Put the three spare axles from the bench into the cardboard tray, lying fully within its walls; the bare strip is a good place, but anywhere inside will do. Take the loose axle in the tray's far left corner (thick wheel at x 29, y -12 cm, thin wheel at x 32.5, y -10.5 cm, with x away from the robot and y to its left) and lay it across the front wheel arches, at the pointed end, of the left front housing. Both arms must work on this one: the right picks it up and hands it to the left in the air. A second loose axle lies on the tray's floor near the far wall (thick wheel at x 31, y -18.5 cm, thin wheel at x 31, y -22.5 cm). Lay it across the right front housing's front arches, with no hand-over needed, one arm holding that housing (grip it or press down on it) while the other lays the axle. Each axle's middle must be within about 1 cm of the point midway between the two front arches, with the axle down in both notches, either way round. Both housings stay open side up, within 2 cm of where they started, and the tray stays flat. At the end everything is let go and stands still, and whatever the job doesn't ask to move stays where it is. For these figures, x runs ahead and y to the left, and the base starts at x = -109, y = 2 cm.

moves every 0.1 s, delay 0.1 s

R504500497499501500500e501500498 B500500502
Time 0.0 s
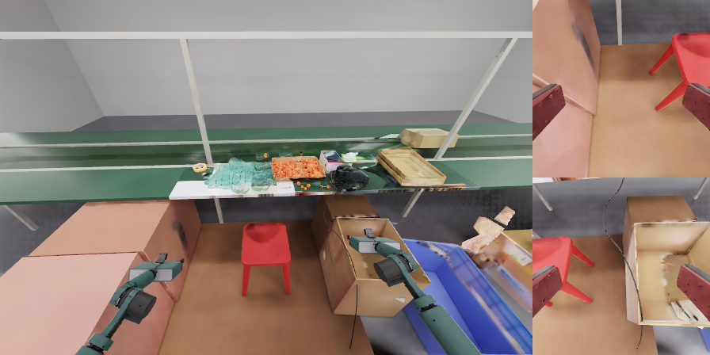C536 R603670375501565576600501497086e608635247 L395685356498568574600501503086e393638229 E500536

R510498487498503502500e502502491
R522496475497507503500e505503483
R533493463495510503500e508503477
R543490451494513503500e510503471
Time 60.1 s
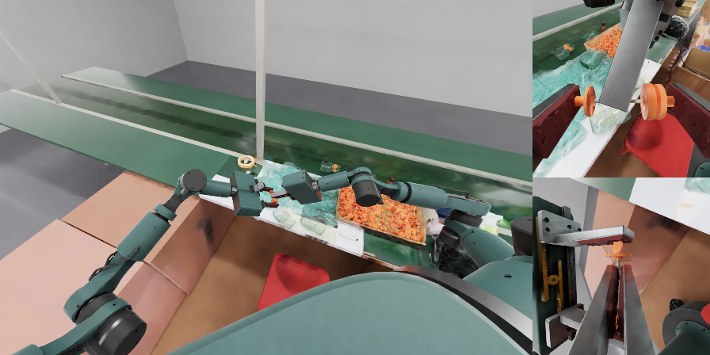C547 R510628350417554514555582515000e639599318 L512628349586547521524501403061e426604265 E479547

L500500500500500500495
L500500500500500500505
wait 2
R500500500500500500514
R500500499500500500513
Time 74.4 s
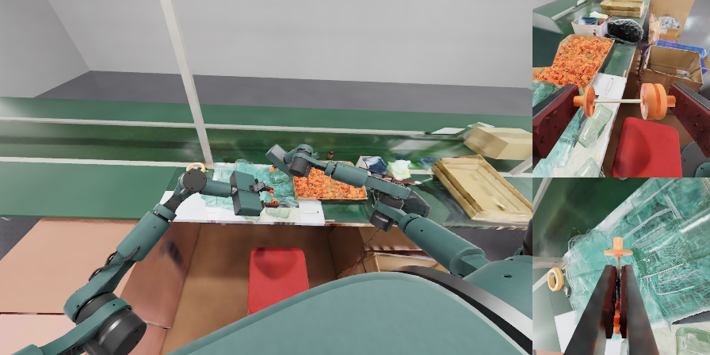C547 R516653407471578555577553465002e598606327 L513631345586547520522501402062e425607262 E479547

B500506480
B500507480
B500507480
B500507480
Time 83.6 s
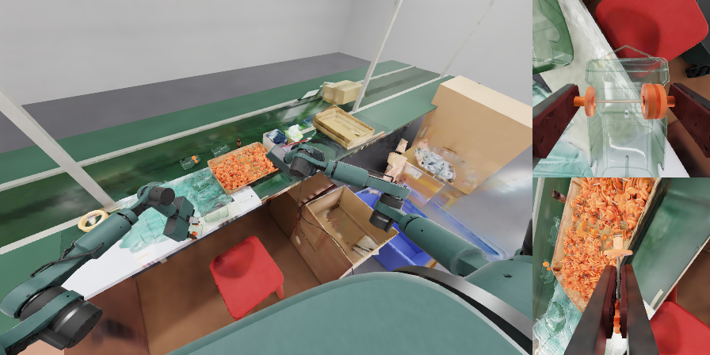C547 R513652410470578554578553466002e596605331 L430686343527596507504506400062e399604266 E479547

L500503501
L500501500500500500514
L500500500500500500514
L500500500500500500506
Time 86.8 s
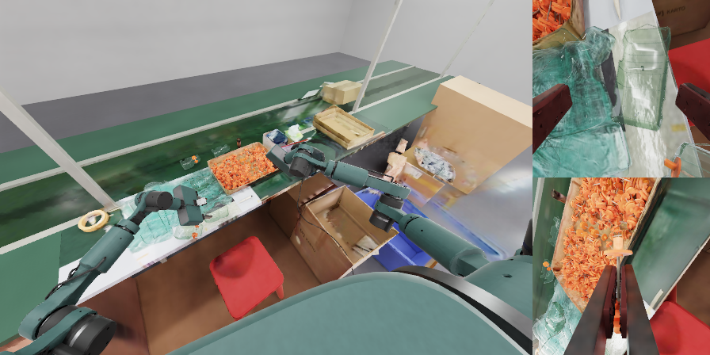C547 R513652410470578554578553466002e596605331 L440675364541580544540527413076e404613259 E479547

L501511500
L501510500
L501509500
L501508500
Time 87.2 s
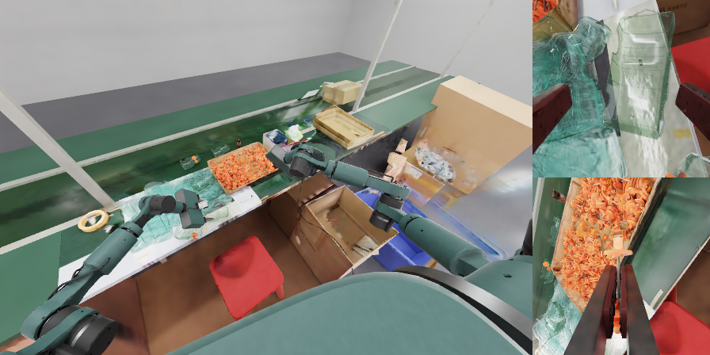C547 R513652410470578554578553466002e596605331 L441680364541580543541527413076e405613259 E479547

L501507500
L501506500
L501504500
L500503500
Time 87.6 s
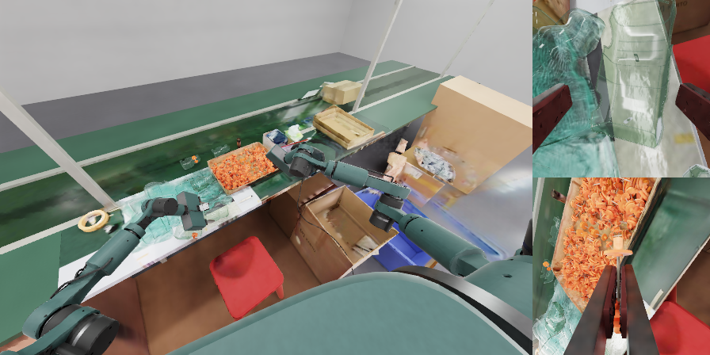C547 R513652410470578554578553466002e596605331 L441683364541581543541527413076e406613260 E479547

L500504500
L500505500
L500504500
L500503501
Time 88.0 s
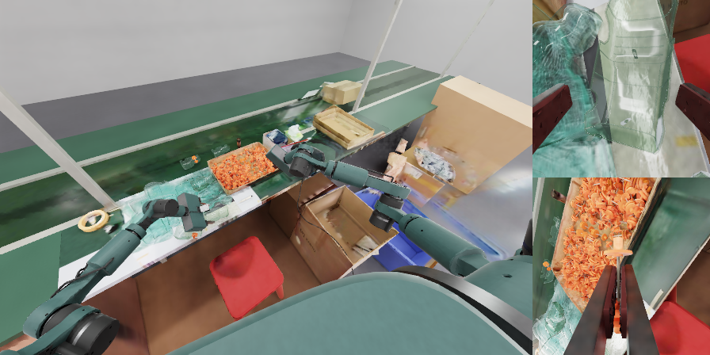C547 R513652410470578554578553466002e596605331 L441685364541581543541526413076e406613260 E479547

L500504501
L500504500
L500503500
L501503500
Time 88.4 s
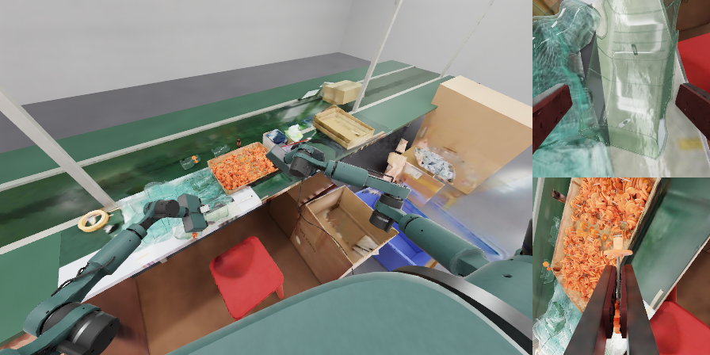C547 R513652410470578554578553466002e596605331 L441687364541581543541526413076e406612260 E479547

L500503500
L500502500
L500502500
L500503500
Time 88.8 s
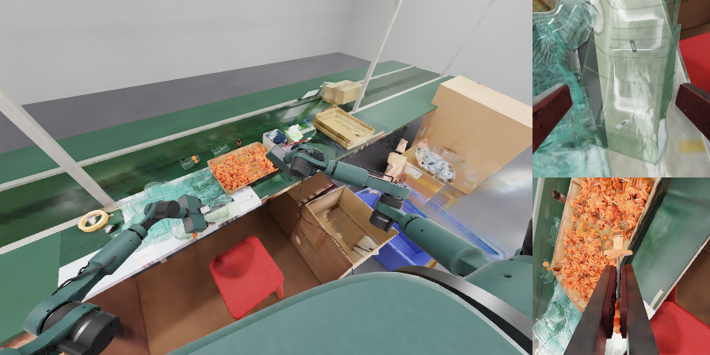C547 R513652410470578554578553466002e596605331 L441688364541580543541527413076e406612261 E479547

L500504500
L500502500
L500501501
hold
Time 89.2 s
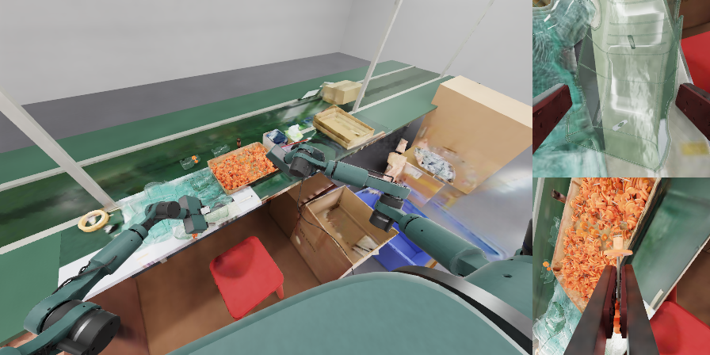C547 R513652410470578554578553466002e596605331 L441689364541581543541527413076e407611261 E479547

L500500500501499500495e501503498
L501500500501499500495
L500501499500500500493
L500500500500500500493
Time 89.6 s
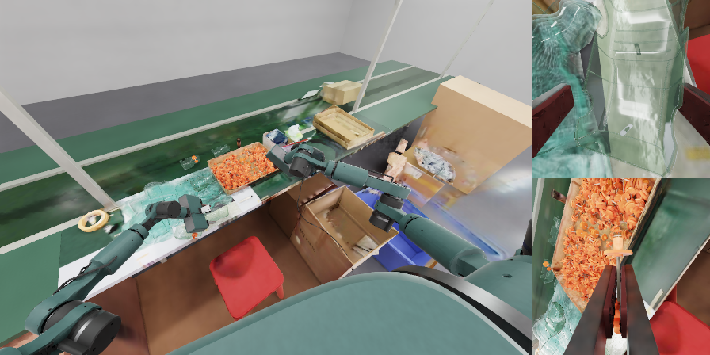C547 R513652410470578554578553466002e596605331 L441688364541580544541527413070e407612261 E479547

L500500500500500500493
L500500500500500500493
L500500500500500500493
L500500500500500500493
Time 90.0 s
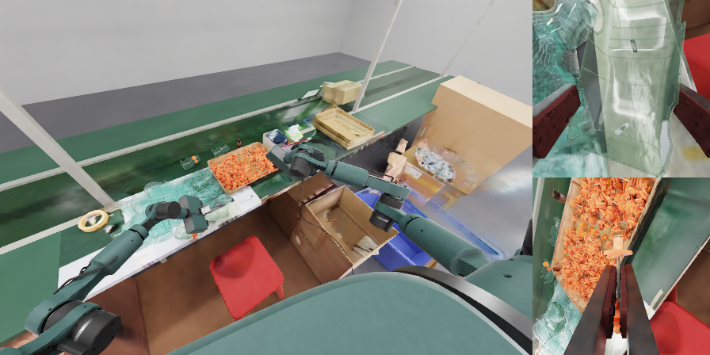C547 R513652410470578554578553466002e596605331 L441689364541580544541527413063e407612261 E479547

L500500500500500500495
L500500500500500500495
L500500500500500500506
hold
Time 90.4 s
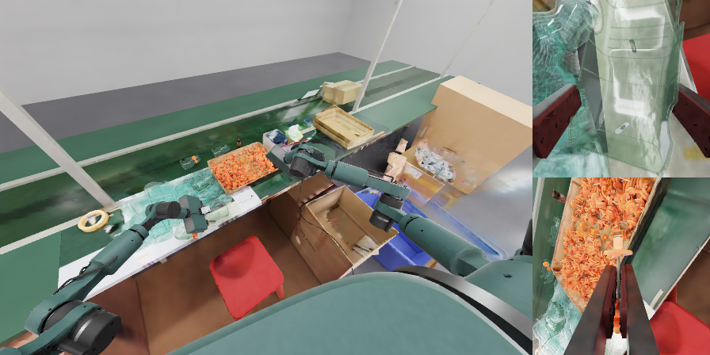C547 R513652410470578554578553466002e596605331 L441688364541580544541527413062e407612261 E479547

hold
hold
R485508493500496500500e492502499
R448529473499485499500e472507495
R410548447498472498500e451511490
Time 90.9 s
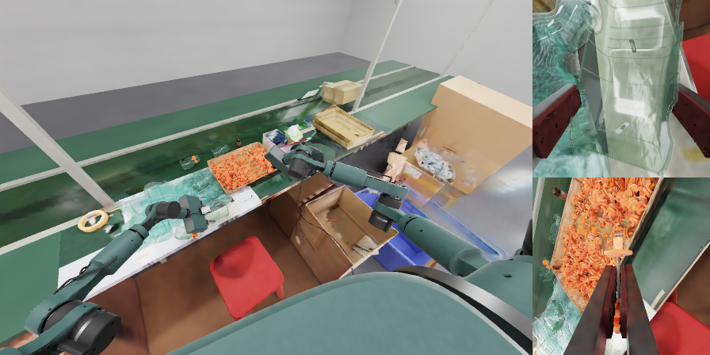C547 R505657406466579552581552474002e589607329 L442688365541580544541527413062e407612261 E479547

R390552426499466500500e438512483
R392544419502467502500e437510477
R411530427503473502500e446506476
R446516452503483502500e465503483
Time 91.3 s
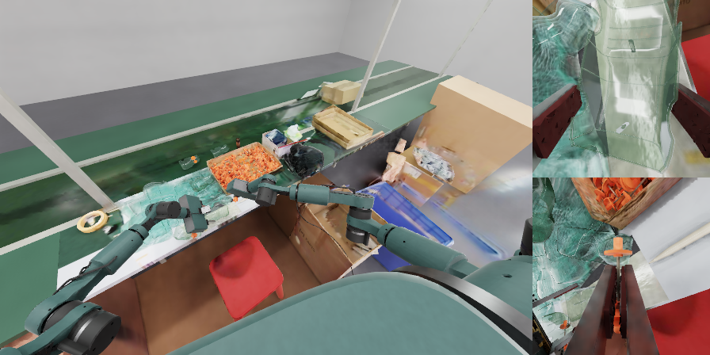C547 R460677373446578531584552516002e569611323 L441688364541580545541528413061e407612261 E479547

R479505481501494501500e487501493
R497501498
hold
hold
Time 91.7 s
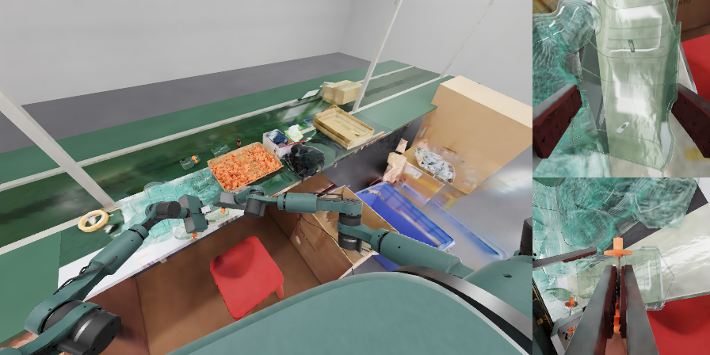C547 R454678369443577529582553521002e562611320 L441688364541580545541528413061e407612261 E479547

hold
R499503500500498500500e498500499
R498511500500494500500e494500496
R497516500500493500500e490500494
R497512500499495500500e491500495
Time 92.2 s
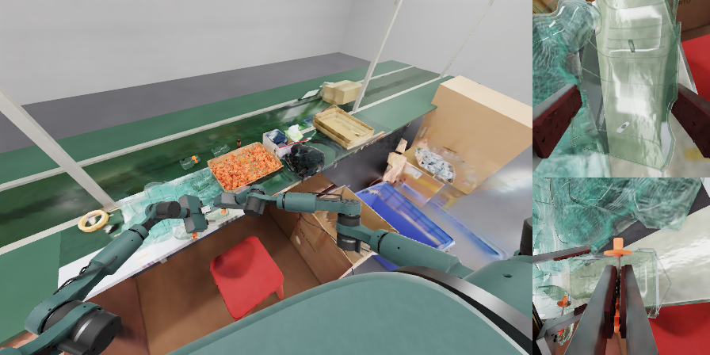C547 R454682369442577525581552528002e561611319 L441688364541580545541528413061e407612261 E479547

R498504500e496500498
hold
hold
hold
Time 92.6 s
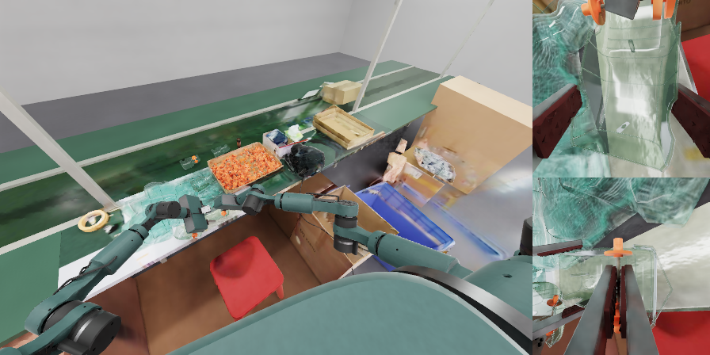C547 R454684369441578523580552529002e559611318 L441688364541580545541528413061e407612261 E479547

hold
R499503499500502500500
R498506499501503500500
R498506499
R500507500
R500505500
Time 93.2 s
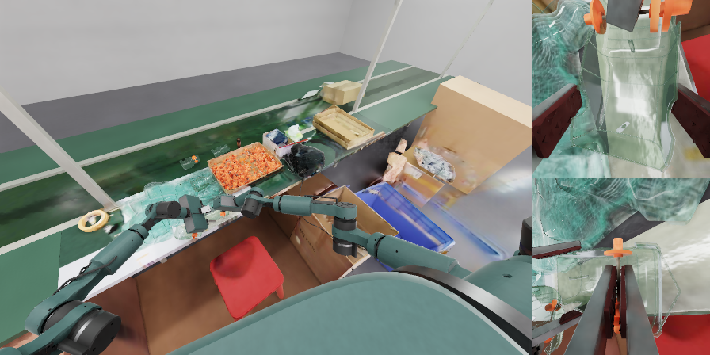C547 R453686369442577525581552527002e557612316 L441688364541580545541528413061e407612261 E479547

R500503500
R500501500500500500514
R500500500500500500509
hold
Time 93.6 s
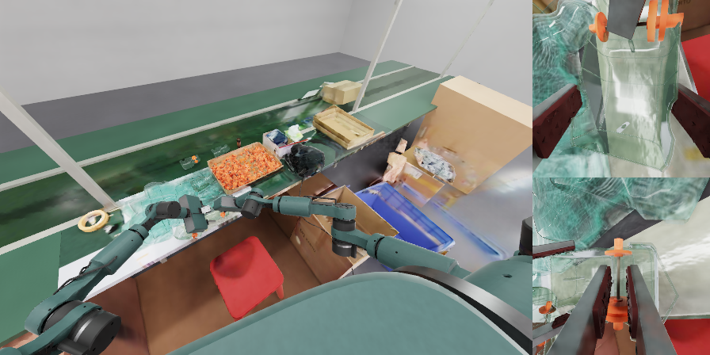C547 R453686369442577525581552527012e557612316 L441688364541580545541528413061e407612261 E479547

hold
hold
hold
hold
R504497500
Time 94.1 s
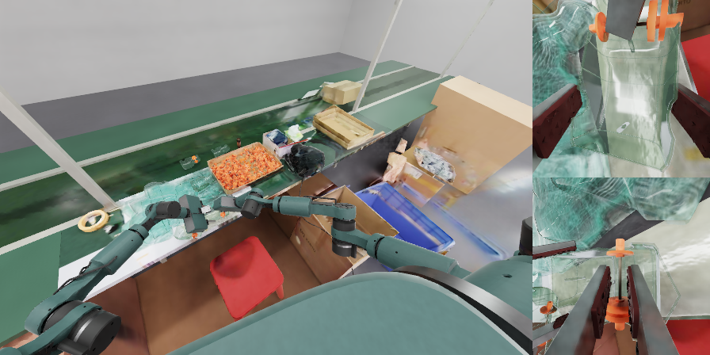C547 R452686369441577525581553527011e558612316 L441688364541580545541528413061e407612261 E479547

R508494500
R505490500
R502488501e505503500
R500491500e502504497
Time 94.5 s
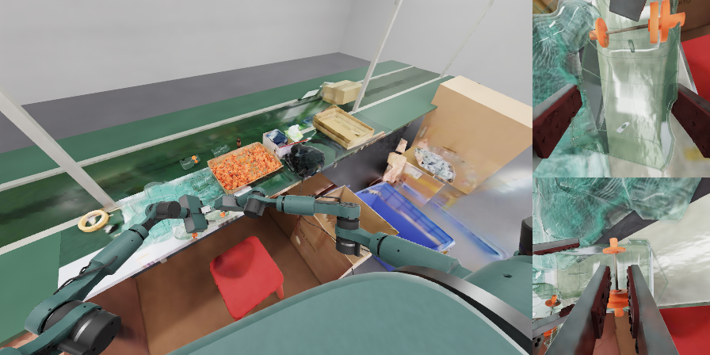C547 R455683369442577525581552527011e561613317 L441688364541580545541528413061e407612261 E479547

R501491499500500500516
R502488499500500500516
R501486499500500500505
R501493500
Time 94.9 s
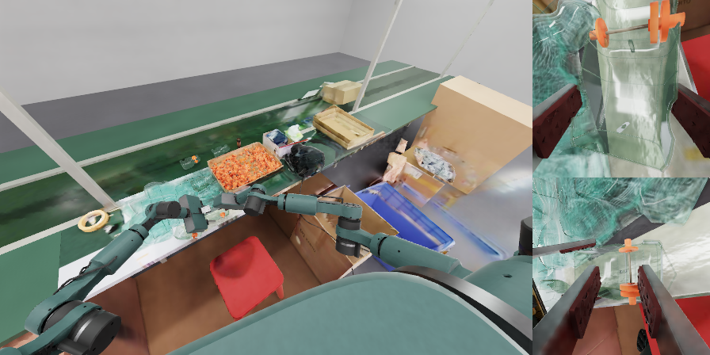C547 R454678368442577525581552527027e562613318 L441688364541580545541528413061e407612261 E479547

hold
hold
hold
R500500500500500500508 L500500500500500500516
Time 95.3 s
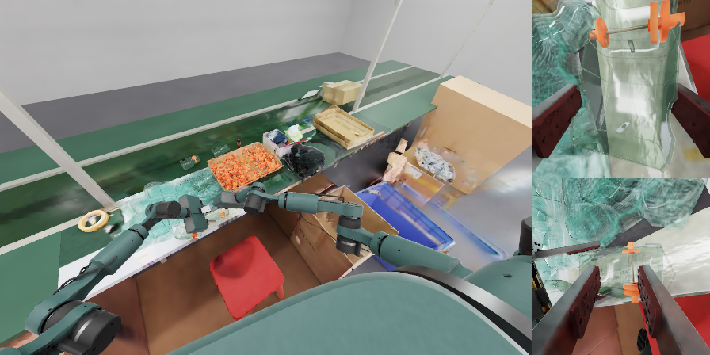C547 R454677368441577525581552527030e563613318 L441688364541580545541528413066e407612261 E479547

R500499501500500500508 L500500500500500500516
L500500500500500500505
hold
hold
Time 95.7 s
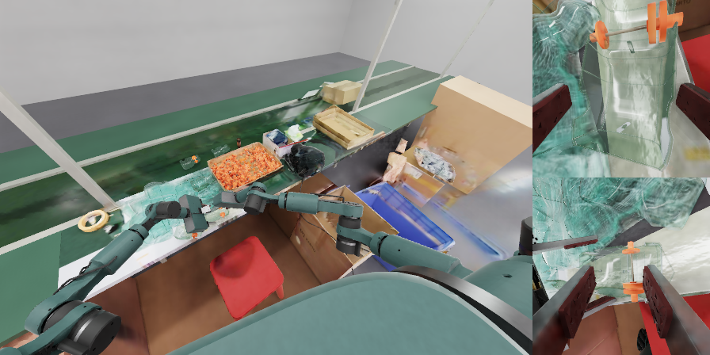C547 R454677368441577525581552527034e563613318 L441688364541580545541528413076e407612261 E479547

hold
R503496501 L500494500
R506492501 L500488500
R507490502 L500487500
R507490502 L500488500
R505494502 L500492500
